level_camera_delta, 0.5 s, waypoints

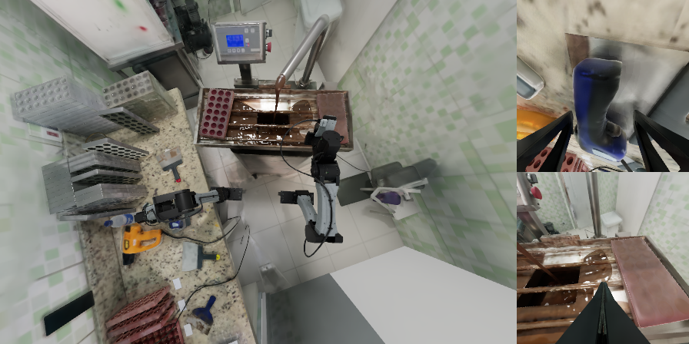R 236 613 275, 10 44 89, 99 0 -11, 0. L -564 924 -158, -15 96 -24, 93 22 29, 80. Camera 957, -3 99 12, 100 3 0

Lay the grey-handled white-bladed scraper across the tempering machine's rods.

L506459522504499500501
